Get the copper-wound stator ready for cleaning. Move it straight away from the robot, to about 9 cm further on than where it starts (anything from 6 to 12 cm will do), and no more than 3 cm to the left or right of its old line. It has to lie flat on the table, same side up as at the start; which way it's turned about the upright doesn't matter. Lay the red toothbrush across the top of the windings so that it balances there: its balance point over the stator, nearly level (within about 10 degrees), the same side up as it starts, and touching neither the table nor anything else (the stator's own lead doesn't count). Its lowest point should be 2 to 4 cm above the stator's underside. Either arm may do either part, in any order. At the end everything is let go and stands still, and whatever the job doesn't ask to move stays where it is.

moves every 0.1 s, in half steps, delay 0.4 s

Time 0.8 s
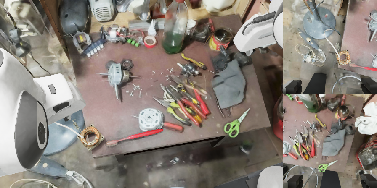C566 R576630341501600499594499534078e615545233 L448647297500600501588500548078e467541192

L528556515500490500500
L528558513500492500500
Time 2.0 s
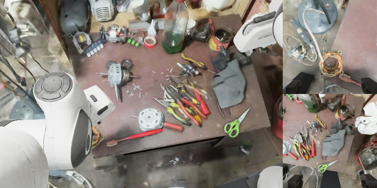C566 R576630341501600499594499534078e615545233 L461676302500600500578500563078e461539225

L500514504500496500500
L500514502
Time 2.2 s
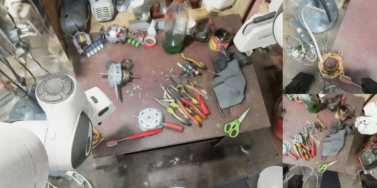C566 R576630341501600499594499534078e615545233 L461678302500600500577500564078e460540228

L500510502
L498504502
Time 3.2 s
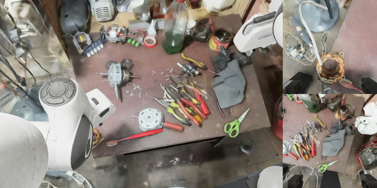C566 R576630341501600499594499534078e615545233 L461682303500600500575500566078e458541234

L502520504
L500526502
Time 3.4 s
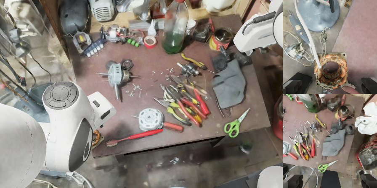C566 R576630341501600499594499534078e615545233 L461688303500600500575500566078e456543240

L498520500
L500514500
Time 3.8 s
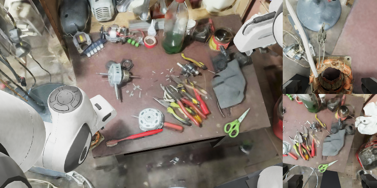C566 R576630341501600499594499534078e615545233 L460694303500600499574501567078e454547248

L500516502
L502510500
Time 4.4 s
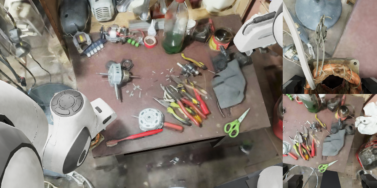C566 R576630341501600499594499534078e615545233 L460698303499600499574501567078e453549252

L500500500500500500490
L500500500500500500490
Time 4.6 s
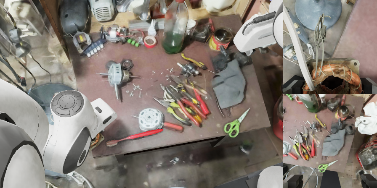C566 R576630341501600499594499534078e615545233 L460699303499600499574501567064e453550253

hold
hold
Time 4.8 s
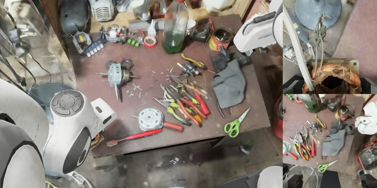C566 R576630341501600499594499534078e615545233 L460699303499600499574501567063e453550253

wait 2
L500492502500498500490
L500484504500496500490
L494484531500492500490
L489490558500490500490
L488500570500492500490
L493502559500494500490
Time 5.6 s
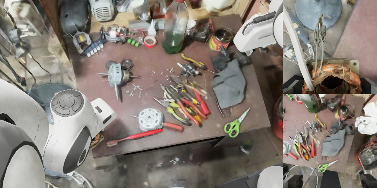C566 R576630341501600499594499534078e615545233 L460698303500600499574501568063e453549252

L493500543500494500490
L494496533
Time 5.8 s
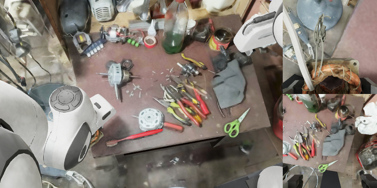C566 R576630341501600499594499534078e615545233 L459696307499600500571501570063e453549252

L495498529500496500490
L497500525500496498490
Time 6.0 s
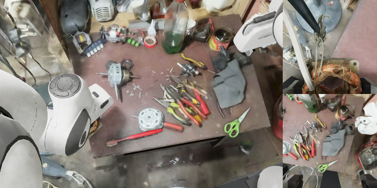C566 R576630341501600499594499534078e615545233 L458697314499600500569501572063e452551254

L496500521500496498490
L496500519500496500490
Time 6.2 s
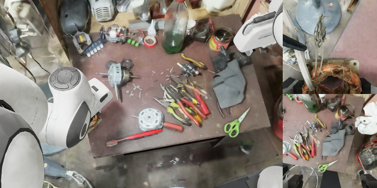C566 R576630341501600499594499534078e615545233 L458696318499600500568501573063e452552256

L498498516
L499498512
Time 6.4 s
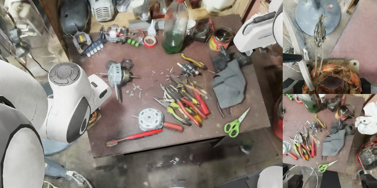C566 R576630341501600499594499534078e615545233 L457696321500600500567501574063e452553257

L499502508500494500490
L498508504500488500490
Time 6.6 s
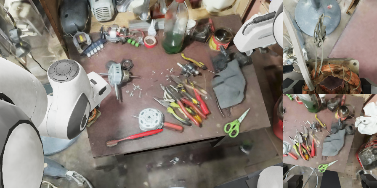C566 R576630341501600499594499534078e615545233 L457697323500600500566500575063e451553258

L500508504500494500490
L502506504
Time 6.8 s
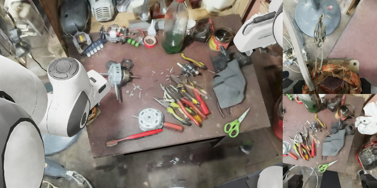C566 R576630341501600499594499534078e615545233 L457697324500600500565500576063e451554259

L500500502500500500516
L498500502500500500516
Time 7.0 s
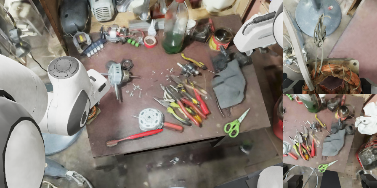C566 R576630341501600499594499534078e615545233 L456697324500600499562500579063e451554259

L498498502500500500514
hold
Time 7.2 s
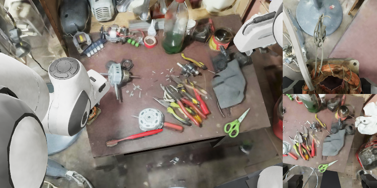C566 R576630341501600499594499534078e615545233 L457698324500600499562500579063e451555260

hold
hold
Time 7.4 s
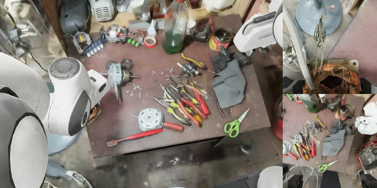C566 R576630341501600499594499534078e615545233 L457698325500600499562500579071e451555260

hold
hold
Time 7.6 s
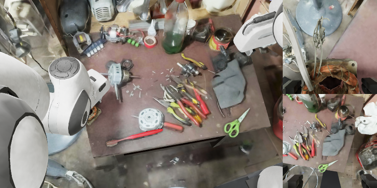C566 R576630341501600499594499534078e615545233 L457698325500600499562500579079e451555260

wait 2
L500458500
L500416500
L513414490500484502500
L528446481500470504500
L551484472500466504460
L557482471502466504460
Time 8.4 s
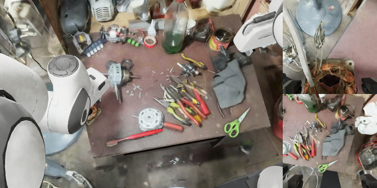C566 R576630341501600499594499534078e615545233 L457693325500600500562500579079e452552256

L534486480502482502471
L534494480500480502493
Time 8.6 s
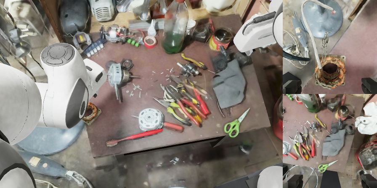C566 R576630341501600499594499534078e615545233 L458684324499600500555501583079e454547248

L543500475500468502508
L568498466500466504500
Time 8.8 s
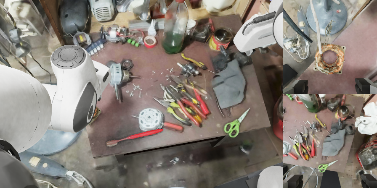C566 R576630341501600499594499534078e615545233 L464682321498600500544501590051e456546245

L570496466503468506500
L532500482502482504500
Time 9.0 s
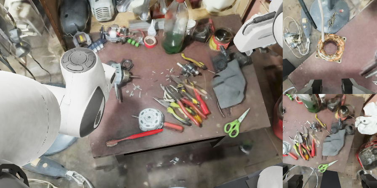C566 R576630341501600499594499534078e615545233 L468681319498600500537501593028e459544242

L532506482502480502500
L540510477502470502500
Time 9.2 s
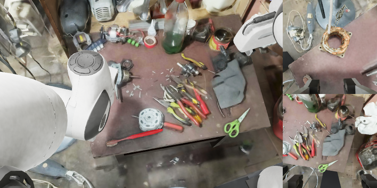C566 R576630341501600499594499534078e615545233 L473681316497600499525501597031e460544241

L542508477500482502500
L534510484500486502500
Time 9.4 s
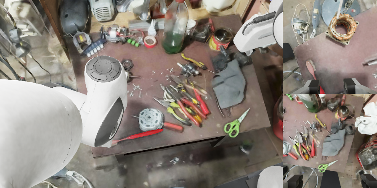C566 R576630341501600499594499534078e615545233 L480680313495600499515501599031e462543239

L523514489500480502500
L533516486500482502500
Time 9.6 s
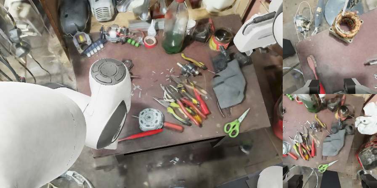C566 R576630341501600499594499534078e615545233 L482681311495600499506501600031e463543239

L531512488502486502500
L512506497502494502500
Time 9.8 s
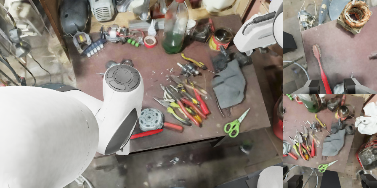C566 R576630341501600499594499534078e615545233 L487681309494600499500501600031e464543239

L506510497502494502500
L506514497500488502500
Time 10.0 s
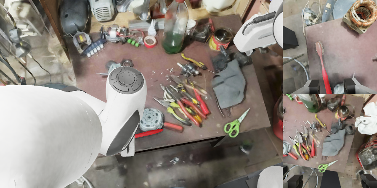C566 R576630341501600499594499534078e615545233 L490683307494600498492501600031e465544240

L509516495500488502500
L510514499502490502500
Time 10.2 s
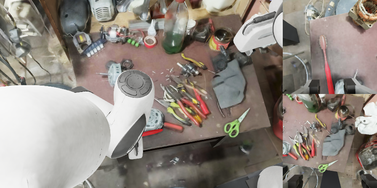C566 R576630341501600499594499534078e615545233 L493684306493600499488501599031e466544241

L508514499502490500500
L508514497500490500500
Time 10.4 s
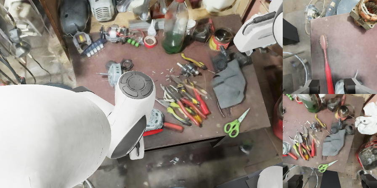C566 R576630341501600499594499534078e615545233 L493684306493600498485500599031e466544241

L506510499500494500500
L504504502
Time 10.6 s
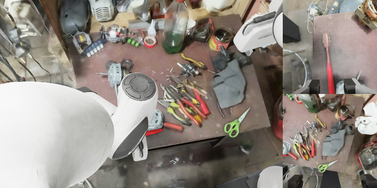C566 R576630341501600499594499534078e615545233 L494686305492600498481500598031e467545243

hold
hold
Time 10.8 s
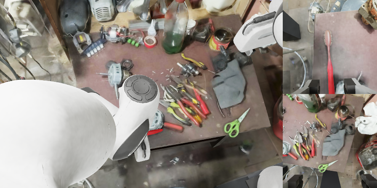C566 R576630341501600499594499534078e615545233 L494687305492600498477500597031e467545244

hold
hold
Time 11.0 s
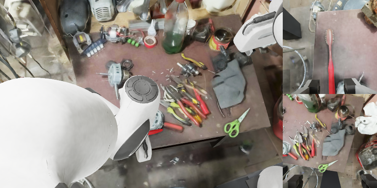C566 R576630341501600499594499534078e615545233 L495688305492600498476500597031e467546244

hold
hold
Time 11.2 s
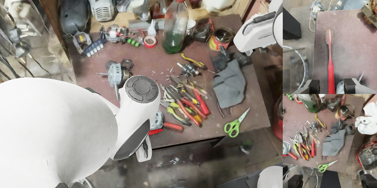C566 R576630341501600499594499534078e615545233 L495688305492600498476500597031e467546244

hold
L500522500
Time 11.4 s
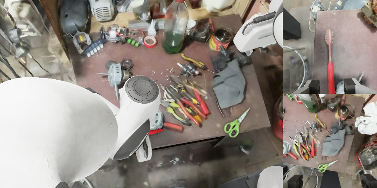C566 R576630341501600499594499534078e615545233 L495688305492600498476500597031e468546245

L500540500
L500546500500498500500
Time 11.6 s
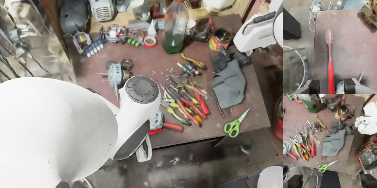C566 R576630341501600499594499534078e615545233 L495688305492600498476500597031e468546245

L500528502
L500516502
L500518502
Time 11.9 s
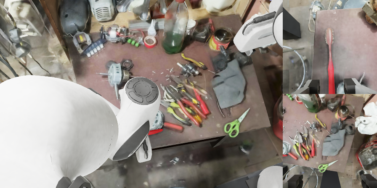C566 R576630341501600499594499534078e615545233 L495691305492600498476500597031e468547247

L500520502
L500516504
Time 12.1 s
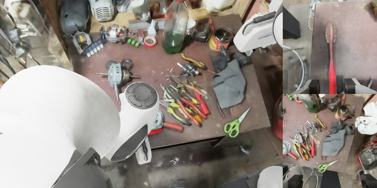C566 R576630341501600499594499534078e615545233 L495695305493600498475500597031e469550251

L500512502
L500514502
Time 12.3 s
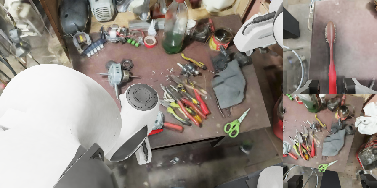C566 R576630341501600499594499534078e615545233 L495697305492600498475500597031e470550253

L500514502
L500508502
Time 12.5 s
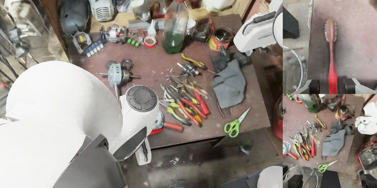C566 R576630341501600499594499534078e615545233 L495699305492600498475500597031e470552255

L500502502500500500469
L500500502500500500469
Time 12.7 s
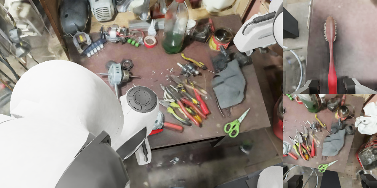C566 R576630341501600499594499534078e615545233 L495700305492600498475500597031e471553256

L500500502500500500484
L500500500500500500489
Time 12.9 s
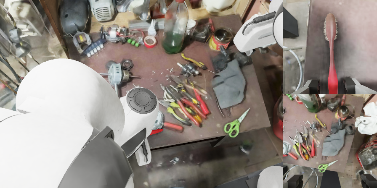C566 R576630341501600499594499534078e615545233 L495702305492600498475500597031e471554257

L500500500500500500489
L500500500500500500489
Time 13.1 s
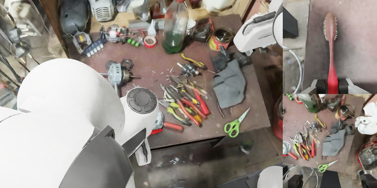C566 R576630341501600499594499534078e615545233 L495702305492600498475500597014e472554257

hold
hold
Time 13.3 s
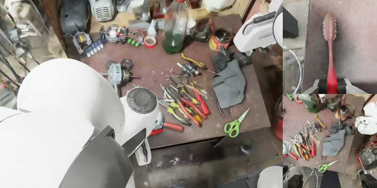C566 R576630341501600499594499534078e615545233 L495702305492600498475500597012e471554257

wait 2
L500476500
L500454500
L490422503500484500490
L480412504502468498490
L461434515502468498490
L448462520500470498490
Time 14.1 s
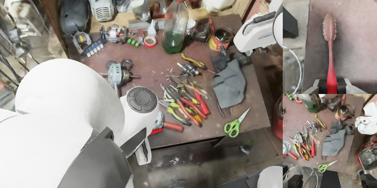C566 R576630341501600499594499534078e615545233 L495699305492600498475500597012e471552255

L452486522500476498490
L452490524502478496490
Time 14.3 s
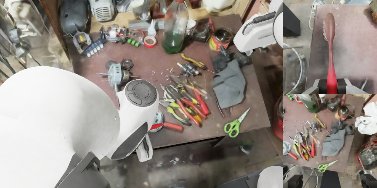C566 R576630341501600499594499534078e615545233 L494691306493600499466499594012e468548248

L450494524502474496490
L447498526500478498490
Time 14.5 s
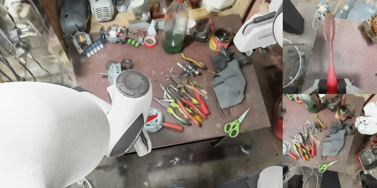C566 R576630341501600499594499534078e615545233 L489684308493600499455498589012e466544242

L447502528500478498490
L449506530502474498490
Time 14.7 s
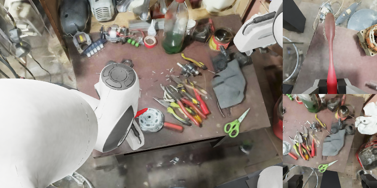C566 R576630341501600499594499534078e615545233 L484683311494600498447498585012e464544242

L449506526502476498490
L450510524502478498490
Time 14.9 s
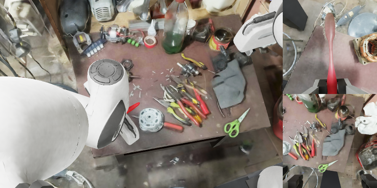C566 R576630341501600499594499534078e615545233 L476683314496600499437499578012e463544242

L460510523502478498490
L458512523502480498490
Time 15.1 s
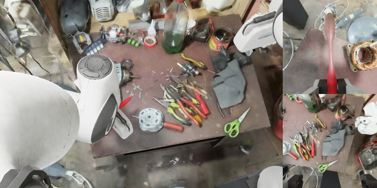C566 R576630341501600499594499534078e615545233 L471683317497600499430499571012e461545244

L470508516500486498490
L481510512500482498490
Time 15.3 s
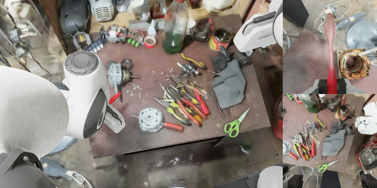C566 R576630341501600499594499534078e615545233 L467684319497600499426499567012e460546246

L485512510500480498490
L485514510502482498490
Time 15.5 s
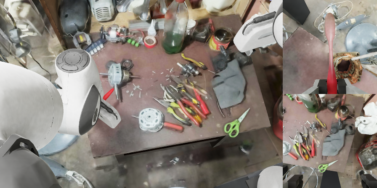C566 R576630341501600499594499534078e615545233 L462685322498600499420499560012e459547248

L489510507502484498490
L494504503500492498490
